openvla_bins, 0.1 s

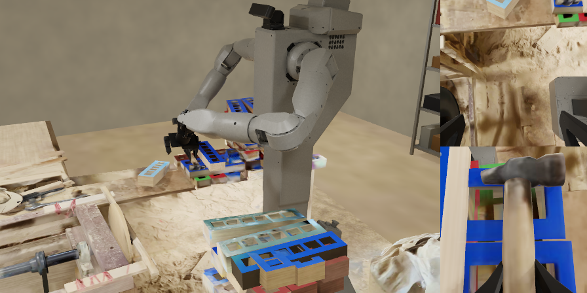R -145 68 2517, 17 97 -20, -95 10 -30, 26. L -170 17 1943, -23 53 82, 94 -10 33, 89. Camera 1819, 0 -94 -34

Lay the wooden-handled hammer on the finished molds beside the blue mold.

127 128 128 128 128 128 108 128 128 128 128 128 128 255
